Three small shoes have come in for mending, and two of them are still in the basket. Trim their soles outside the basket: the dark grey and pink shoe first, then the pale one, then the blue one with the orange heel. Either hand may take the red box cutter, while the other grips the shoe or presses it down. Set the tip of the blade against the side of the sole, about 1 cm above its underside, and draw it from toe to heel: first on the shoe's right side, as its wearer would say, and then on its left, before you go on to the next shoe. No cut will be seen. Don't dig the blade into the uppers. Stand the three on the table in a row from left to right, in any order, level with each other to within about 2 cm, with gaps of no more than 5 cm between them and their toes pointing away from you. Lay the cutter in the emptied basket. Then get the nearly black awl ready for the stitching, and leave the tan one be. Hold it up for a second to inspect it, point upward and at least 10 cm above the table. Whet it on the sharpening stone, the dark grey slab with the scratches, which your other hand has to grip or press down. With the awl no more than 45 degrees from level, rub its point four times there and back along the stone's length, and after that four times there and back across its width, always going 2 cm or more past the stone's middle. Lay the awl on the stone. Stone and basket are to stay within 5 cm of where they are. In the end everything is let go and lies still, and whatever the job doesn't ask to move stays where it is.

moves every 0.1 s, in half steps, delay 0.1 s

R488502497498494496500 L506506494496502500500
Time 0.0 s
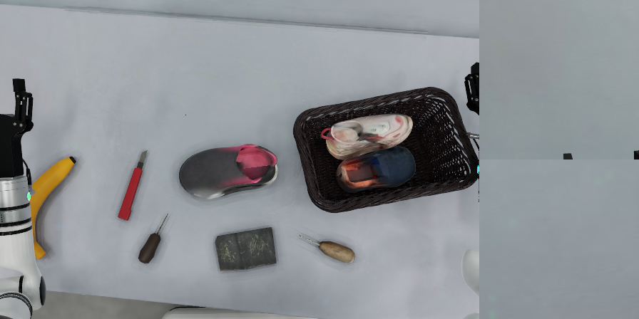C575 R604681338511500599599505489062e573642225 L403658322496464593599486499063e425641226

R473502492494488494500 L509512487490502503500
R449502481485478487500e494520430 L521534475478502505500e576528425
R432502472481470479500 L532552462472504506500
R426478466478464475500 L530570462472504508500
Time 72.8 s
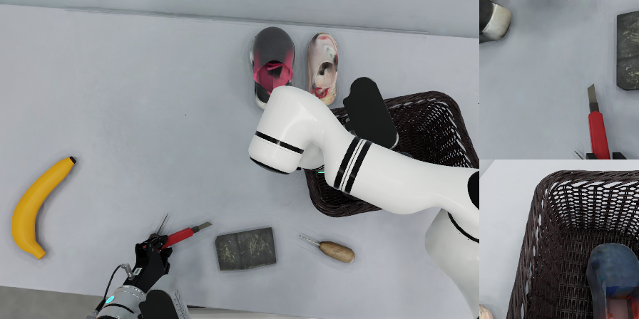C575 R543694299542590513531500405033e554610264 L462704265516578561525557421018e401629192

hold
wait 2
R508512502
R514528505
R522542505
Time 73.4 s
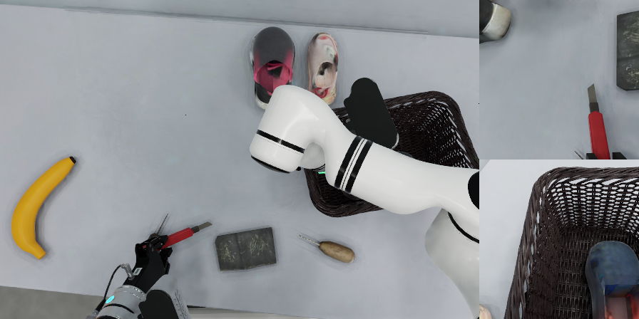C575 R544696299541590513531499405033e554611264 L462704265516578561525557421018e401629192

R522550505
R520544503
R514534501
R510526499
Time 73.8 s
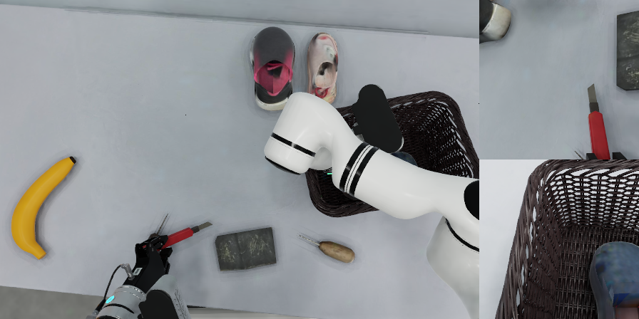C575 R548705301541590513531499405033e555614262 L462704265516577561525557421018e401629192

R508520500
R506516500
R506514500
R504512500
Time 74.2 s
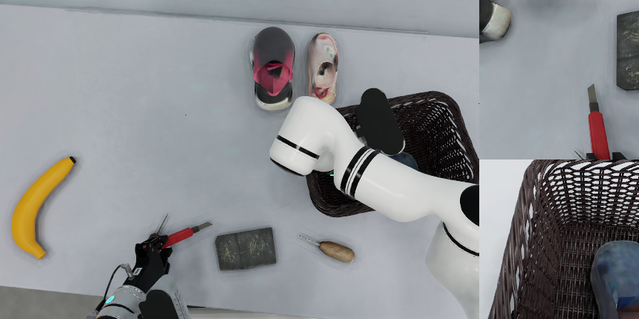C575 R550708301541590513531499405033e555615262 L462704265516577561525557421018e401629192

R504510500e492496502
R502506500e492496502
hold
hold
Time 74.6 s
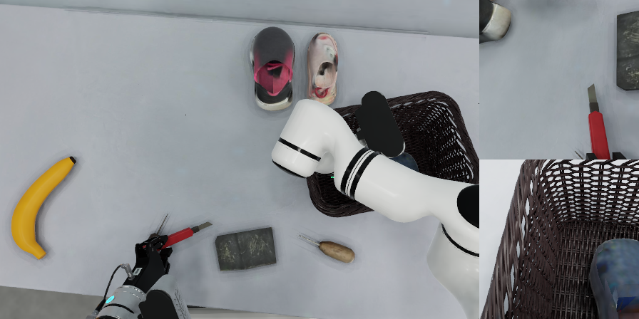C575 R550710301541590512531499405033e555615262 L462704265516577561525557421018e401629192

hold
hold
R500498502500502498467
R500498502500502498467
R496502498500500500481
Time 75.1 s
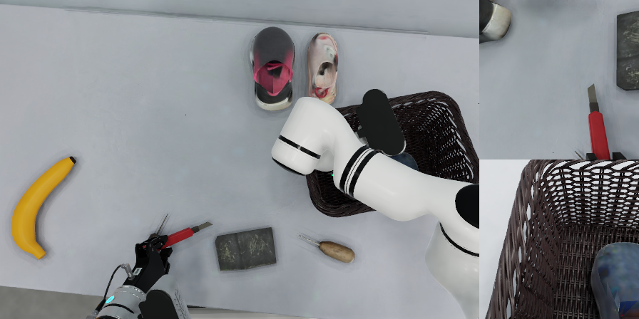C575 R551709301542590512530499405016e555615262 L462704265516577561525557421018e401629192

R498502498500500500489
R500500498500500500489
R500500498500500500489
R500488498 L500500502
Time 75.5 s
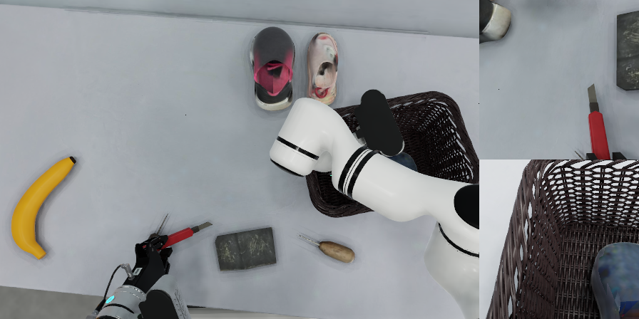C575 R550709301542590513530499405013e555615262 L462704265516577561525557421018e401630192

R500474498
R500440504 L504502504
R497412510500502502490 L506504506
R474398530503512510490 L510506507
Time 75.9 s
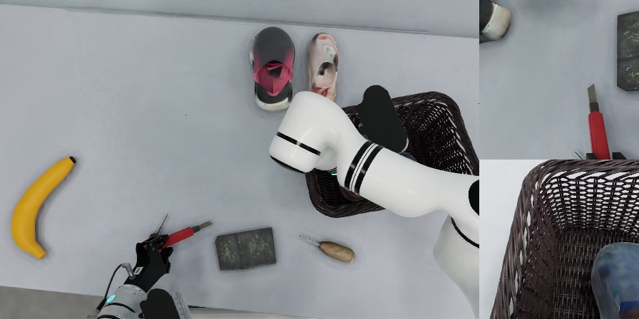C575 R549702300541590511530498405013e556612263 L462704266516578561525557421018e402630192

R452394543505522516490 L510506505498500498490
R429400548507530520490 L512504503e512506491
R417408545507536522490 L510502503e515506485
R403416528508538526490 L514506497
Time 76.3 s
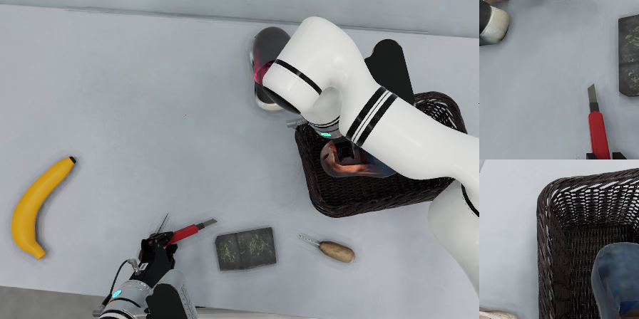C575 R535680308529596506508504400013e551598268 L464705267517578560525556421018e404632192

R394422510506540526490 L514506499500500498490
R387440495504540528490 L516506503
R381458485506544528490 L516506505498502498490
R391498484504542528490 L517506509
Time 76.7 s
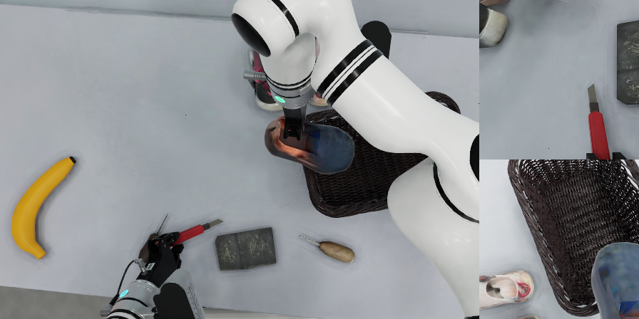C575 R512668308510599503473506404013e542591268 L467706267518578560525555420018e406633192

R401530492504538528490 L511508515500500498490e508508508
R424566497503536524490 L509508517
R440588502503532524490 L507508520500500496490
R460584502503526518490 L507508520
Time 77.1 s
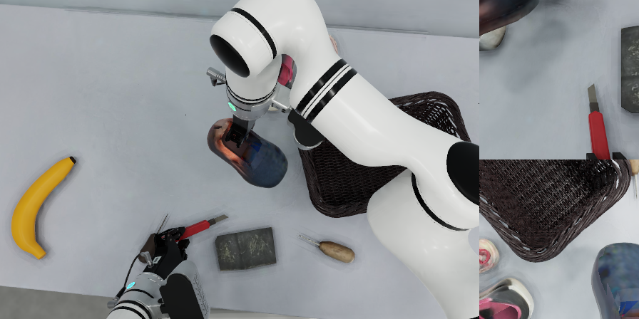C575 R496676308493600506449502414013e539595267 L469708270519578560525555420018e408635194

R476570501501520512490 L505508516
R482552501501512510490 L505506512
R490544501500510506490 L507504510
R494534500500508504490 L508506508
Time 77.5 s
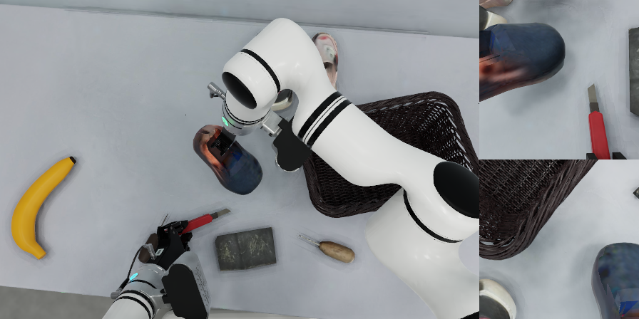C575 R490689309485598509438498422013e540604265 L470710273520578560525555420018e408636197

R494528500 L508506506
R498522502500502502490 L508506506
R498516500 L508506506
R500514500 L510504505
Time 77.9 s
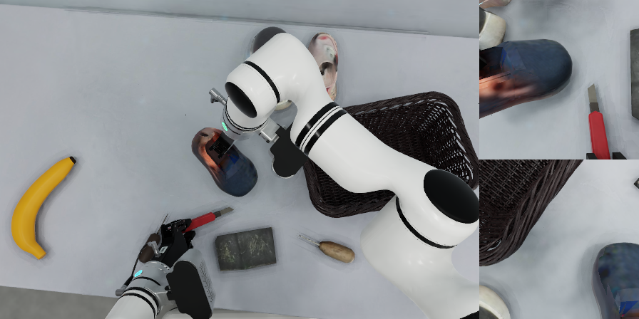C575 R489694309483598509436496423013e540607263 L471711274520578559525554420018e409637198

R502512500 L508504506
R502510500 L506504504
R502510500 L506504504
R502506500 L506502502
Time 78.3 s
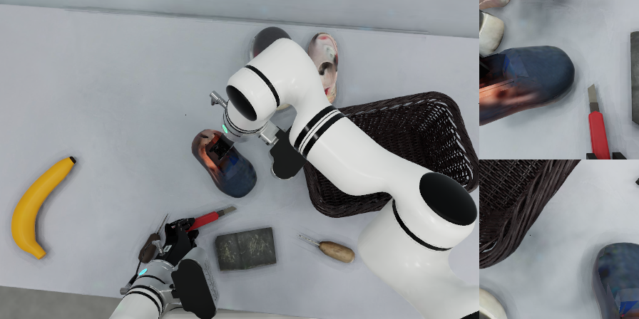C575 R489697309483598509436496423013e539608263 L472712274520578559526554420018e411638198

hold
hold
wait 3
L500498506
L499496512500498500490
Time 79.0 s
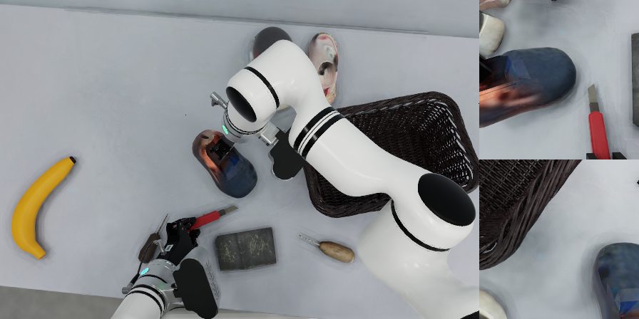C575 R489697309483598509436496423013e539608263 L473713274520578559526554420018e412638199

L497494518502496502490
L499494518502496504490
L499494514
L501494512
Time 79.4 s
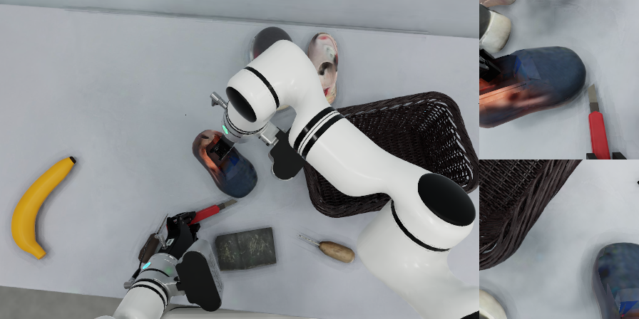C575 R489697309483598509436496423013e539608263 L473712277517578561527555421018e413639200

L490492509500502500490
L484486507498504502490
L477484509496506504490
L479482513496508504490
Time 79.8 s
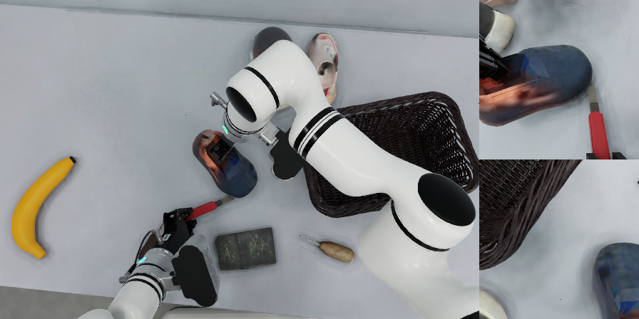C575 R489697309483598509436496423013e539608263 L471710279518579559525555420018e410638203

L475480520494510506490
L475476524494512506490
L478474527496510506490
L479476525496508506490
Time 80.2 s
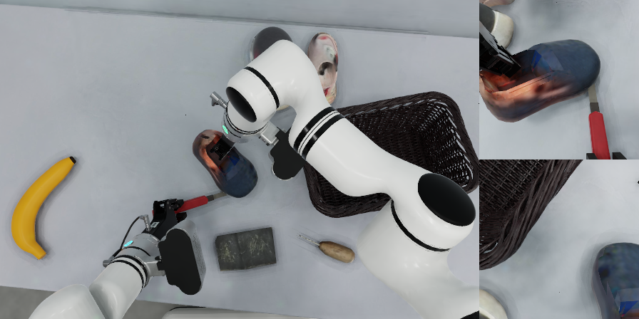C575 R489697309483598509436496423013e539608263 L467706282519582554517552416018e404634212

L483478523498506502490
L483480523e478478527
L481480523
L483478523
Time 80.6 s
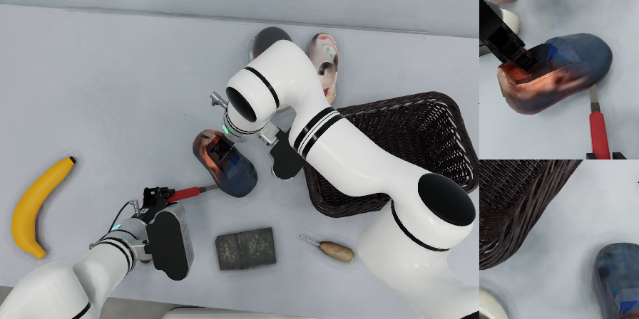C575 R489697309483598510436496423013e539608263 L463702286520583552514550415018e400630219

L483478523
L483478523
L483478523
L483478523
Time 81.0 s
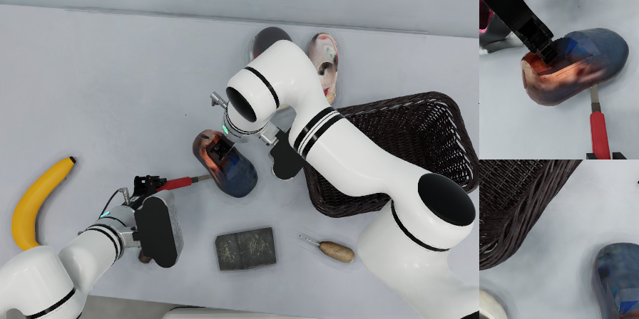C575 R489697309483598509436496423013e539608263 L460698290520583552514550415018e397627222

L483478523
L483478521
L483478521
L483480521
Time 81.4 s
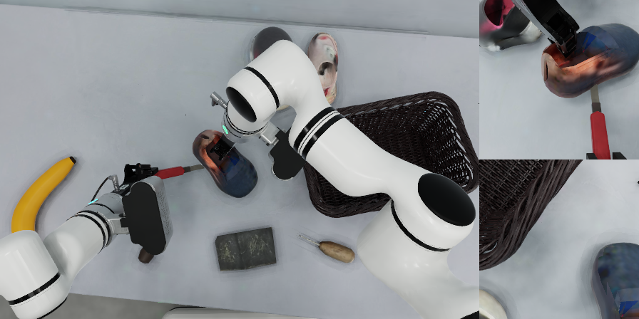C575 R489697309483598509436496423013e539608263 L457694294520583552514551415018e394623225

L485480521
L485482521
L487482525
L488480527
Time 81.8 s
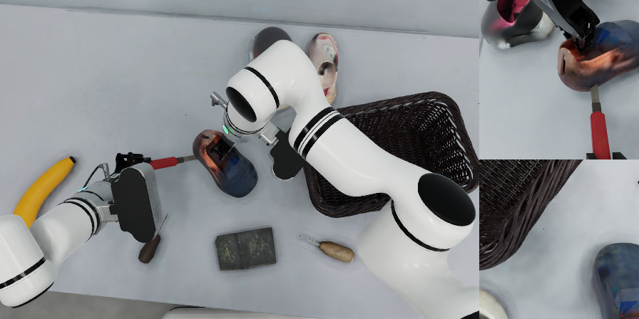C575 R489697309483598510436496423013e539608263 L454691297520583552514550415018e392619228

L483476515
L478476501
L475482489
L473486488
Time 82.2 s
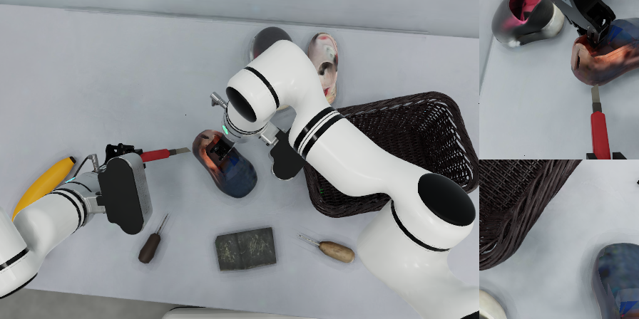C575 R489697309483598509436496423013e539608263 L451687299520583553514551415019e389615228

L484492493
L492498498
hold
hold
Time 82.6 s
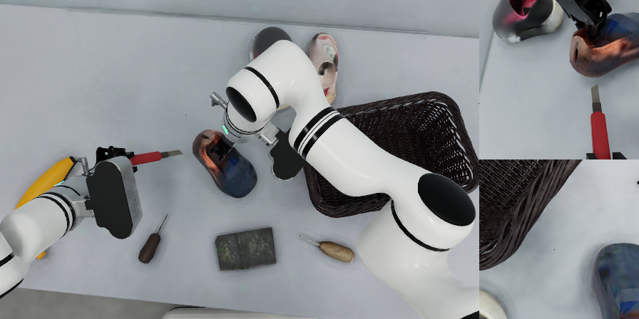C575 R489697309483598509436496423013e539608263 L449685298520583553514551415018e387612226

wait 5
R500486502 L482500501
R500474500 L466500500
R498472502506486496490 L460508504498496498490
R496478502508472494490 L469512510496494496490
R494488500511458489490 L483516515494490494490
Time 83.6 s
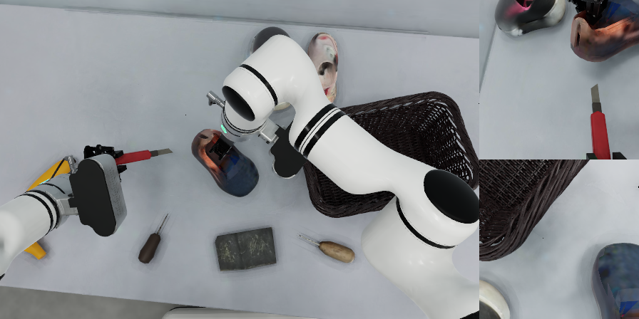C575 R489693308484598510442499419013e540607264 L443686299521583552515550415018e385609224

R494494500513450487490 L495520520491490490490
R492502496513444485490 L509520523491490488490
R492506496515442483490 L512520525493490488490
R488506495515442485490 L515520523493490486490
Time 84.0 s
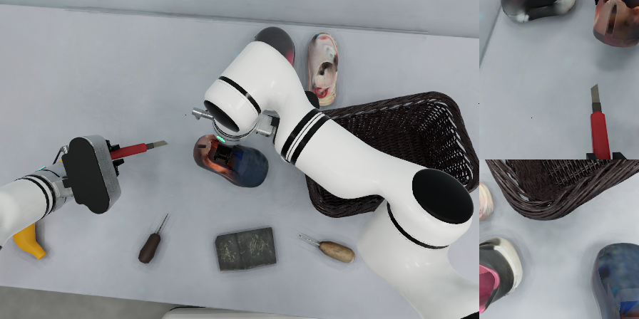C575 R488693308491598515483514402013e537606263 L442691304522584549526543413018e386609227

R488506495513442485490 L511520521491488488490
R490506497513442485490e498492502 L513518521491490488490
R490506497515442485490e504492504 L515518521491490488490
R488502499515442487490 L513518521491490488490
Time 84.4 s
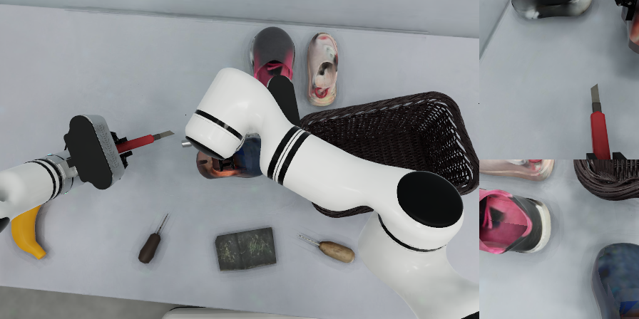C575 R487695307494598521524522405013e537606263 L444695307525585545535536413019e388611231

R490504499515442485490 L515518521493490486490
R494508498515444485490 L513518521493488486490
R494508498515444485490 L513520519491490488490
R498510500513442485490 L513518519491490488490
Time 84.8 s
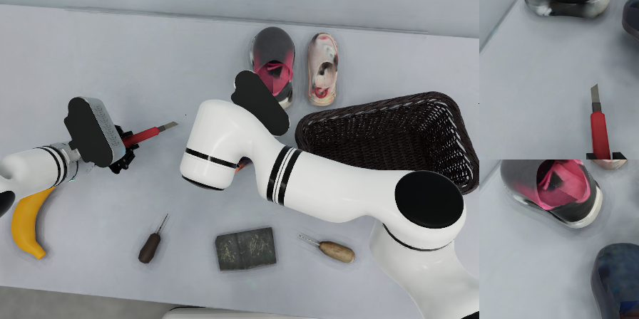C575 R485696306494595529564526428013e538606263 L445699311529586543544527415018e391613235

R498512502513442485490 L515518521491490488490
R500514504515444485490 L515520521491490488490
R502514504515444487490 L515518523491490487490
R504516508513442487490e523492509 L515520521491490487490
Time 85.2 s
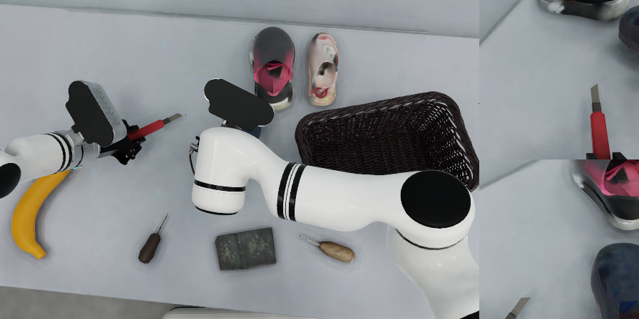C575 R484699306491593536592522466013e541607264 L447703316533586539552518417018e395615239

R509518510513442485490e523490509 L517520521491488488490
R507516512513448487490 L521522519493490488490
R505518510513452487490 L521522519493492488490
R506520508509464489490 L521522511493492490490
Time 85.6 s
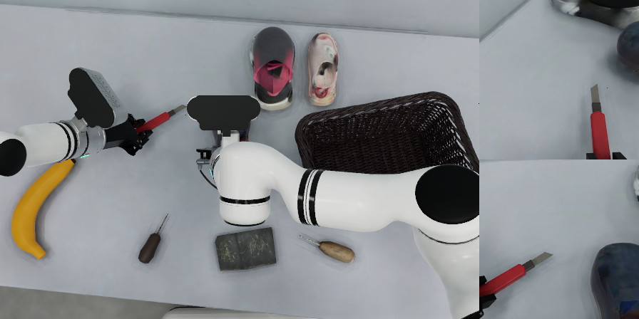C575 R485703308484590540599513510013e546606265 L449707320537585537560509420018e400618242

R504518506508474494490 L524518505496494494490
R504516506504484498490 L526516498
R504516504502492498490 L522516495498500498490
R504514504 L518514493
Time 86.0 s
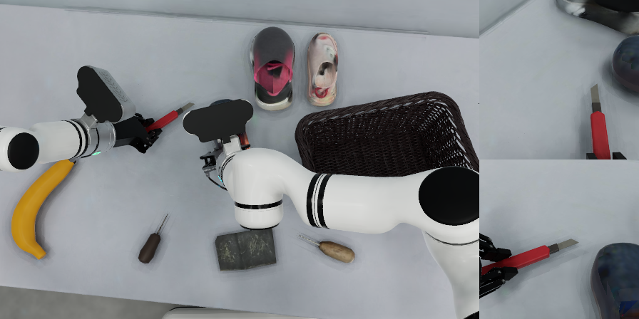C575 R486707309481589541596507528013e547607265 L453711321538585537563505422018e404620244

R500512500 L516512493
R498508500 L514510493
R500508502 L512508493
R500506502 L508506496
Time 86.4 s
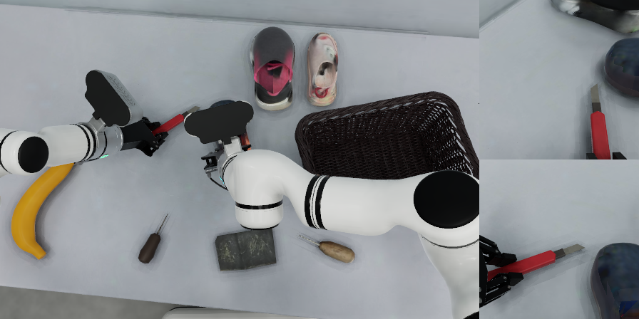C575 R486709309481589541596507528013e547608264 L456713320539585536563504422018e405622244

L504504496
L502502498
L502502498
L502502496
L502504496
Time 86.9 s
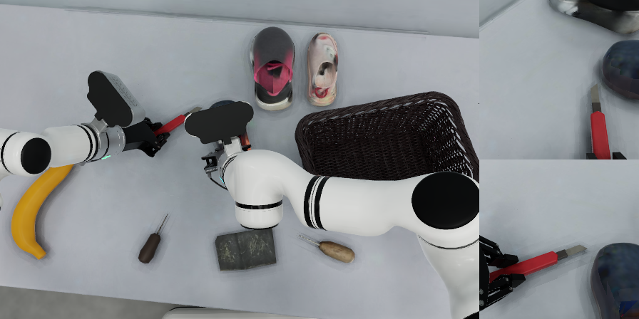C575 R486710309481589541596507528013e546609264 L456713320539585536563504422018e405622244

L502502498
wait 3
L504502500
L510502499498502500490
L512502501498504500490
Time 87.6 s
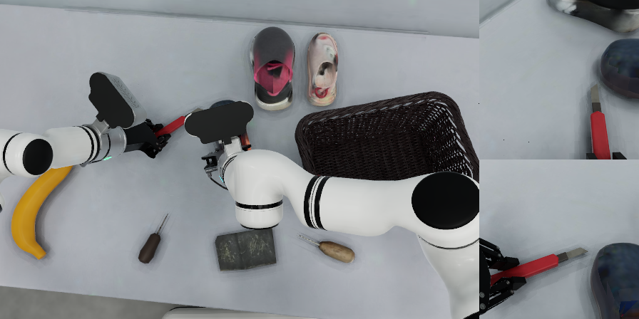C575 R486710309481589541596507528013e546609264 L457714320539585536563504422018e406622244

L514500503498504500490
L514500499
L514498499
L509498485500492500490
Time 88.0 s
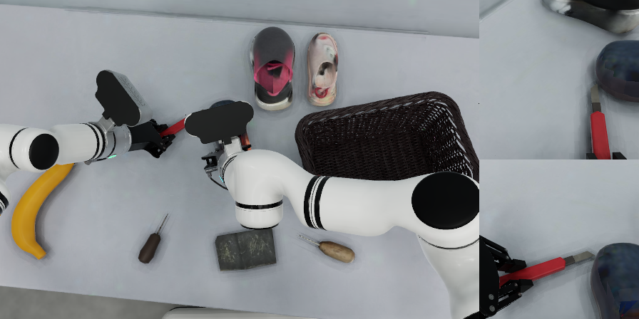C575 R486710309481589541596507528013e546609264 L459714319539586534561503421018e407622245

L508496473502482500490
L506500462504480502490
L507502453502478504490
L513502453502478504490
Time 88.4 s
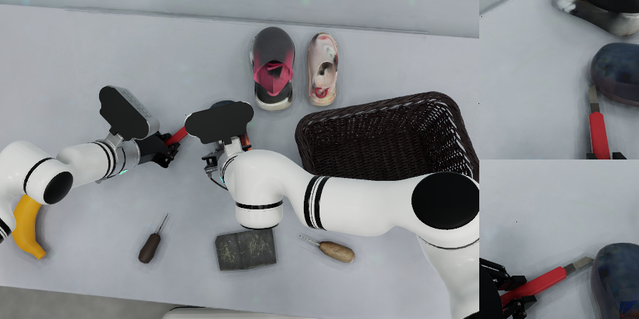C575 R486710309481589541596507528013e546609264 L461713314534585540573503431018e404624240

L519502453504478502490
L519502457502484500490
L518502461500490500490
L516498469
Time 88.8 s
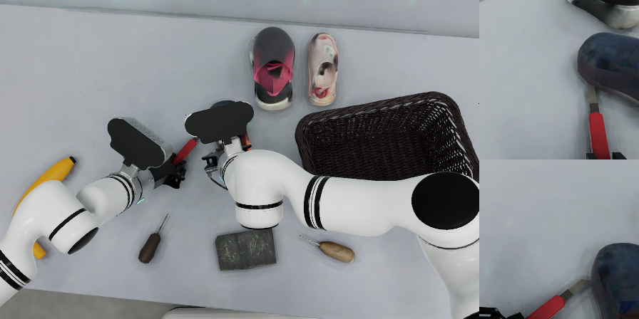C575 R486710309481589541596507528013e546609264 L465714304526585546582505443018e406632229

L516500469
L516502469
L516502467
L512500469500504500490
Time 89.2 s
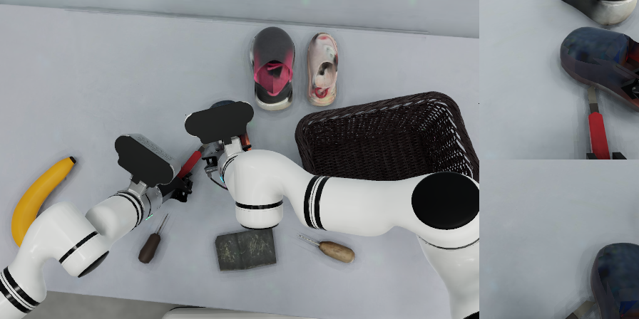C575 R486710309481589541596507528013e546609264 L467714299526585546582506443018e408635224

L508500469
L504498472500504500490
L504500472
L506500468
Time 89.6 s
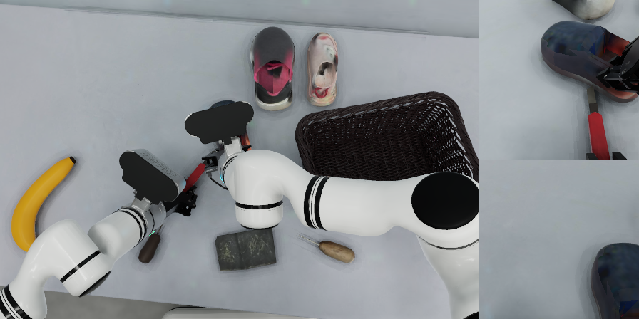C575 R486710309481589541596507528013e546609264 L470713292527585545581506441018e408636219

L512500463500494500490
L514500467500494500490
L516500473
L519500477
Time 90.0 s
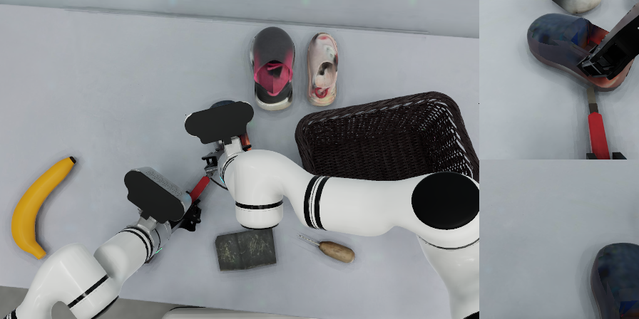C575 R486710309481589541596507528013e546609264 L472713286526585546582506443018e410638213

L525502478
L513496477
L499488476
L483490477
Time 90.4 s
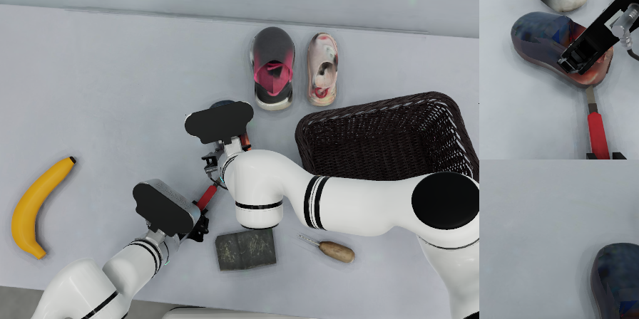C575 R486710309481589541596507528013e546609264 L475713282527585546582505443018e412639210

L481494477
L487498487
L494500496
hold
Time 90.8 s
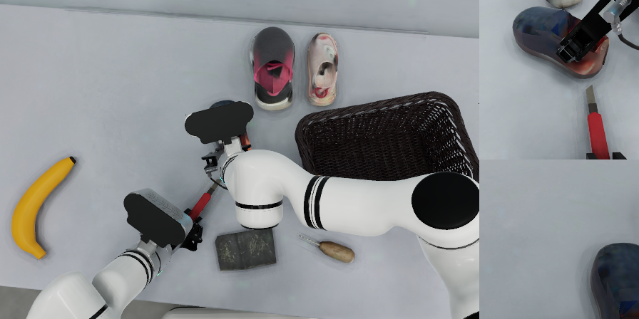C575 R486710309481589541596507528013e547608264 L472711278526585546582506443018e409638206

hold
R502482500
R500466502
R500436526504500500490
R501414544
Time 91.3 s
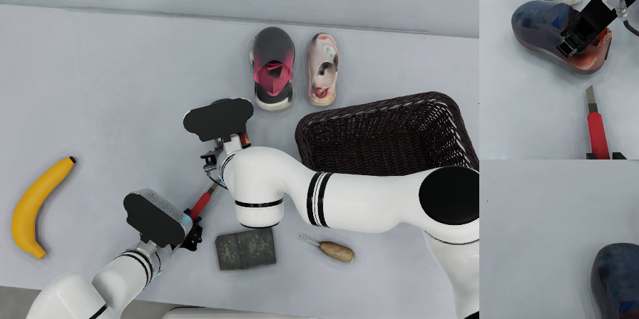C575 R486705309481589541596507528013e547605266 L472711278526585546582506443018e409638206

R512402569508502498490
R523400583510506495490
R551418579508508496490
R574436572506510496490e545472507
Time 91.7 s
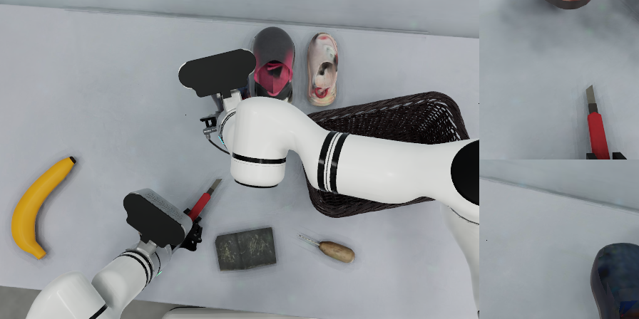C575 R489687322484588545596504527013e550595269 L472711278526585546582506443018e409638206

R608464558504514496490e566490502
R623484545502516496490
R635502538500516494490
R632508536500516496490
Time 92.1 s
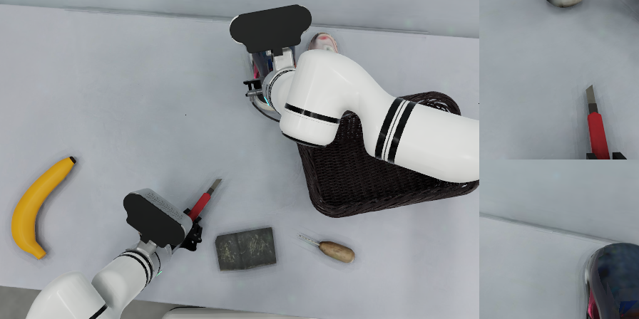C575 R510680333490587548598501519013e562592269 L472711278526585546582506443018e409638206

R630524532498516496490
R628534532498516496490
R614550531500518498490e537540482
R604562530500518498490e519552483
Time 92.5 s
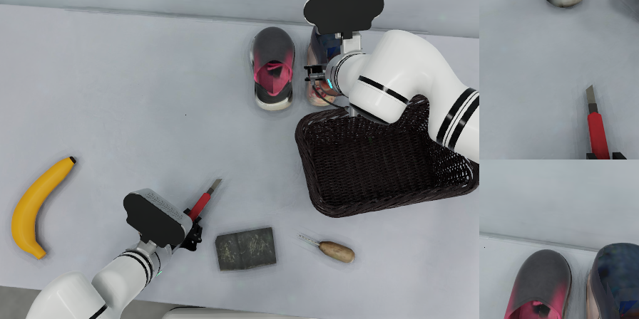C575 R535685340497588548600498508013e573594267 L472711278526585546582506443018e409638206

R575570520496516498490
R555564515498514500490
R533554512500508502490
R529550508498506500490
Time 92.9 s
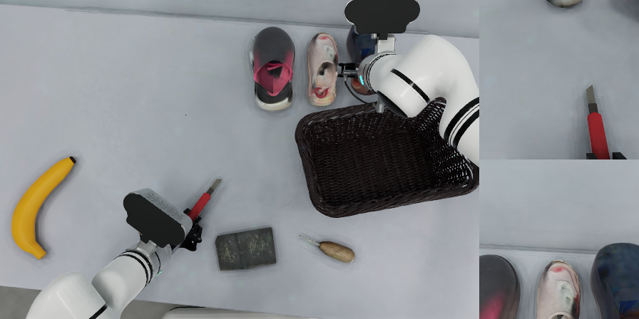C575 R550697345503588548600497498013e573602265 L472711278526585546582506443018e409638206

R516542505
R506536504
R502530500
R502526498500504500490
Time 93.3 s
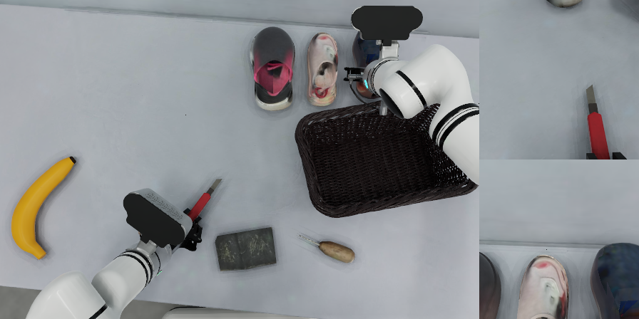C575 R553705347504588547600497496013e569608264 L472711278526585546582506443018e409638206

R500522500
R498518500
R496514500
R498512500
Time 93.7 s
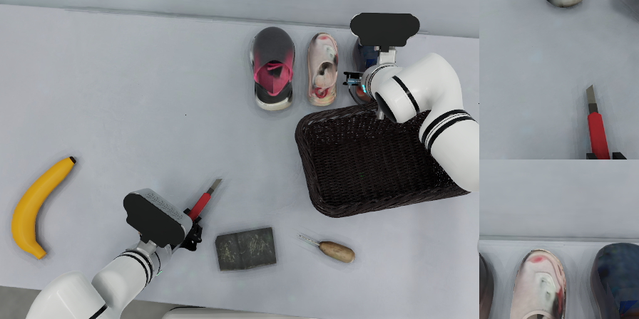C575 R554709347505588547600497495013e566610263 L472711278526585546582506443018e409638206

R498510500
R498508500
R496504500
hold
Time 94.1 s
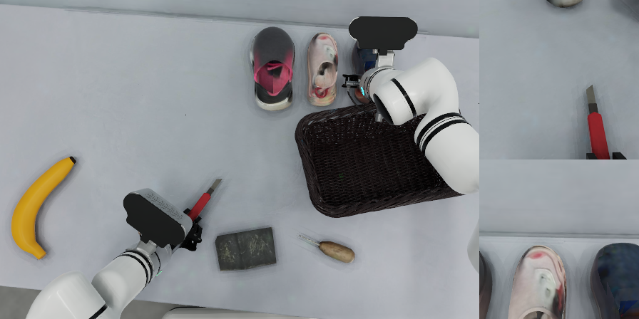C575 R554711346505588547600497495013e564612263 L472711278526585546582506443018e409638206

hold
hold
hold
R500500502500500500516
R500500500500500500516
